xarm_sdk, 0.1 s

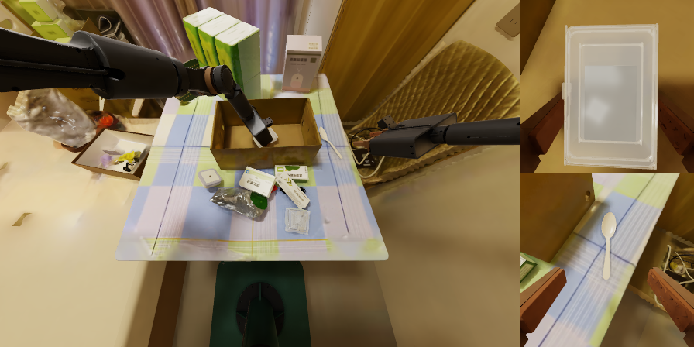R 622 -323 134, 54 31 -78, 50 -87 0, 62. L 710 -14 34, 19 -32 -93, -87 -50 -1, 56. Base. Head 0 66. Camera 347 -1 494, 41 0 -91, 0 -100 0
right.set_servo_cartesian([621.9, -323.1, 134.3, 179.9, -38.5, 30.0])
right.set_gripper_position(735)
left.set_servo_cartesian([710.1, -14.2, 34.2, -179.5, -21.8, -60.4])
left.set_gripper_position(662)
base.move(0.0, 0.0, 0.0)
head.move(0.0, 65.8)

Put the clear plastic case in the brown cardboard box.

right.set_servo_cartesian([621.9, -323.1, 134.5, 179.9, -38.6, 30.0])
right.set_gripper_position(730)
left.set_servo_cartesian([709.9, -14.3, 32.4, -179.6, -21.8, -60.4])
left.set_gripper_position(593)
